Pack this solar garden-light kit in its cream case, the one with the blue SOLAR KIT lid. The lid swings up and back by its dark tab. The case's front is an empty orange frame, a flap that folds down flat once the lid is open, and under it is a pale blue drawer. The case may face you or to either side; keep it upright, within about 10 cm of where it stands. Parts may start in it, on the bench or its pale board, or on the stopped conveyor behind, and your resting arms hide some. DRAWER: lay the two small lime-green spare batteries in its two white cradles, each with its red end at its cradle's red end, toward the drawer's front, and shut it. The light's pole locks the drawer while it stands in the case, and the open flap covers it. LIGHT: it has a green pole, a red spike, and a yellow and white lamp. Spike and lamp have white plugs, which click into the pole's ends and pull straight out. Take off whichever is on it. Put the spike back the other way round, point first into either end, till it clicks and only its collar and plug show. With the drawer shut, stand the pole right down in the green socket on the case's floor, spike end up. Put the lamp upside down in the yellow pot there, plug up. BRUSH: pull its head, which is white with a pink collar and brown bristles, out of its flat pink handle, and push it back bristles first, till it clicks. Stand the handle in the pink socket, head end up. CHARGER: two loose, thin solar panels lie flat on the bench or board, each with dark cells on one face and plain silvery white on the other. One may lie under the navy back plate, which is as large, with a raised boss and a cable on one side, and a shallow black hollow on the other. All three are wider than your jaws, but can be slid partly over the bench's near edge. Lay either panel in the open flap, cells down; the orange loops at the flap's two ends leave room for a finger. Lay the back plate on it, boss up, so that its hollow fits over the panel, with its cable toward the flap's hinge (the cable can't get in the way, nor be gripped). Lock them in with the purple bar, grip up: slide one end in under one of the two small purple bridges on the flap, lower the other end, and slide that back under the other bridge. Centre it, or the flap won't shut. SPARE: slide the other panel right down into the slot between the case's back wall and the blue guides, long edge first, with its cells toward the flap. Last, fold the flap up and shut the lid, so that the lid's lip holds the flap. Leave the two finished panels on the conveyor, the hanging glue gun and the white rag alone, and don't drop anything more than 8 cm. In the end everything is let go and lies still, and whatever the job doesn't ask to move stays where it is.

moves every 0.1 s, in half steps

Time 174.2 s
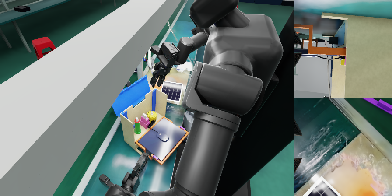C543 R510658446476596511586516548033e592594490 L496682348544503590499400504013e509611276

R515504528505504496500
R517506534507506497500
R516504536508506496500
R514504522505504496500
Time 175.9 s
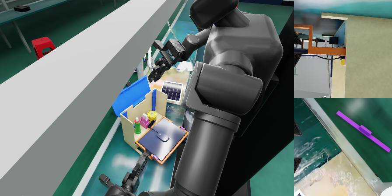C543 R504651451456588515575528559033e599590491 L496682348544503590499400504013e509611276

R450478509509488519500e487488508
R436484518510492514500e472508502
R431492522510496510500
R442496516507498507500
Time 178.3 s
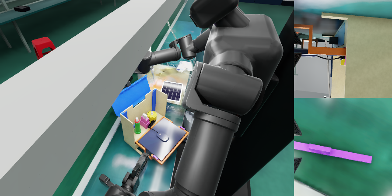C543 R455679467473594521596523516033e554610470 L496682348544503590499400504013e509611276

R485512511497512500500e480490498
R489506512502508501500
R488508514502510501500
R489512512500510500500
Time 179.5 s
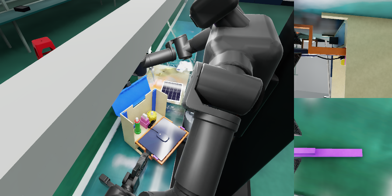C543 R451684473477594526597524500033e547608466 L496682348544503590499400504013e509611276

hold
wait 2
R493516503
R491528506
R495532504
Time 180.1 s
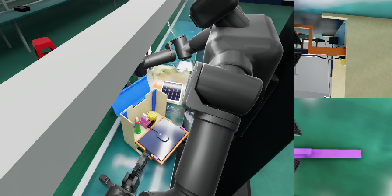C543 R450688474477594526597524500033e546609465 L496682348544503590499400504013e509611276

R494524501
R494518501
R494516501
R496514502
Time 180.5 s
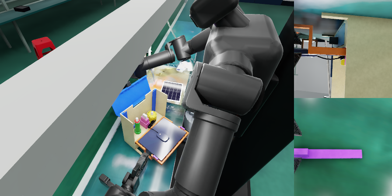C543 R450692475477594526597524500033e545609463 L496682348544503590499400504013e509611276

R497514500
R496514499
R494514501
R496508499
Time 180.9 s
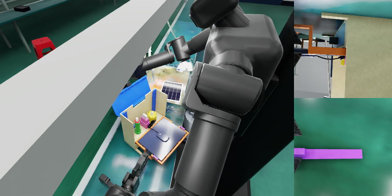C543 R449694476477594526597524500033e544609462 L496682348544503590499400504013e509611276

R498504499
R498500496
R498500496
R498500496
R500500497
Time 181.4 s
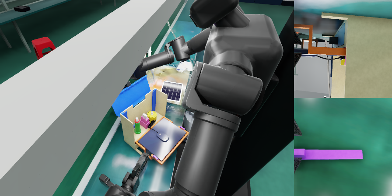C543 R449694476477594526597524500033e543609462 L496682348544503590499400504013e509611276

hold
hold
R500504497502500501500
R501506496
R501506496500502500468
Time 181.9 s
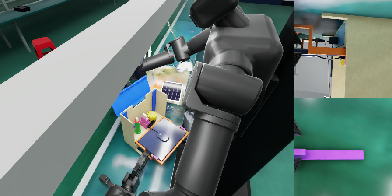C543 R449695475476594526597524500028e543609462 L496682348544503590499400504013e509611276

R501502498500502500468
R502500501500500500477
R502500501500500500490
R502500501500500500490
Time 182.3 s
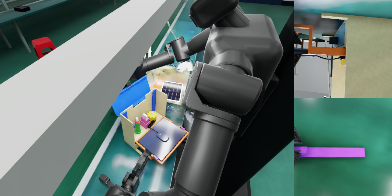C543 R449695475476594526597525500012e543609461 L496682348544503590499400504013e509611276

R502500501500500500490
R507470493
R515442486502498501490
R513426485511490505490
R518426486519482508490
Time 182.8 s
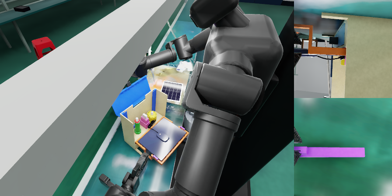C543 R451683473473591531596526505012e549609467 L496682348544503590499400504013e509611276

R524430480521474508490
R528430481521468508490
R532428479519464504490
R537428479519462501490
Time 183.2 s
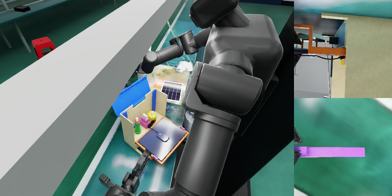C543 R457669469462585536591528531012e558605477 L496682348544503590499400504013e509611276

R535424478518460503490e540450558
R534422480518462503490e538444557
R541428480517464504490
R551438477513466502490
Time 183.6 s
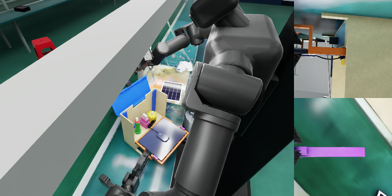C543 R464655465452580535580525555012e566597486 L496682348544503590499400504013e509611276

R572460475508472499490
R585472474503476500490
R602494467497476493490
R610504465495478487490
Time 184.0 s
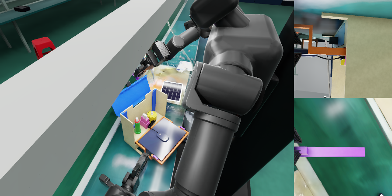C543 R483649459447581525567522571011e582586494 L496682348544503590499400504013e509611276

R612512459491474479490
R608516454489468475490
R603518455489466470490
R600518453489464467490
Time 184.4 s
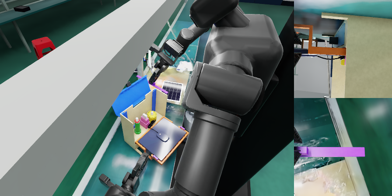C543 R506654448462592507553516583011e593576497 L496682348544503590499400504013e509611276

R594516451488462469490
R595516452486464471490
R595516452488464472490
R597518453488464472490
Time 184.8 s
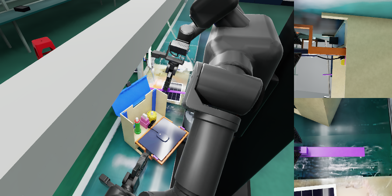C543 R527658437484598490531515594011e595572497 L496682348544503590499400504013e509611276

R596520451487464474490
R597520449487464476490
R594520444486464478490
R592518440485464480490
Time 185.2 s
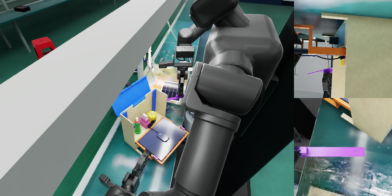C543 R544661428503598480511519597011e594574497 L496682348544503590499400504013e509611276

R565512429488464486490
R542508420489466495490
R509502404489466505490
R489496394489466512490
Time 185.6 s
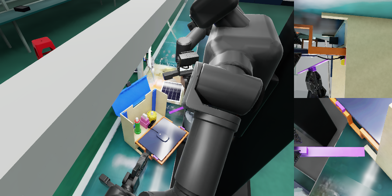C543 R552663410512596475485527595011e583587493 L496682348544503590499400504013e509611276

R470492390492464514490
R458494397498464516490
R446498403506462519490
R443502411515460520490
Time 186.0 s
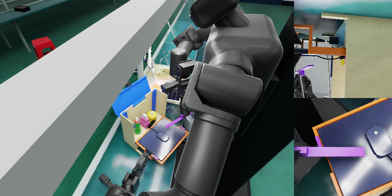C543 R543662390506598480458521588011e560601480 L496682348544503590499400504013e509611276

R438504412517458522490e339504398
R436508413515456523490e340470394
R436516418509460529490
R443522411500464532490
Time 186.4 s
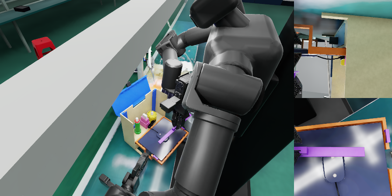C543 R530665372492599487432504573011e534601460 L496682348544503590499400504013e509611276

R470536435498476520490e456490444
R488550465497488510490e474488471
R492534494501496506490
R499512502
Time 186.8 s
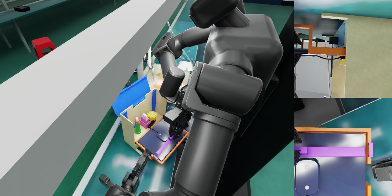C543 R528672366485598485426499568011e529600454 L496682348544503590499400504013e509611276

hold
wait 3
R501506498
R501512498500498497490
R503512500
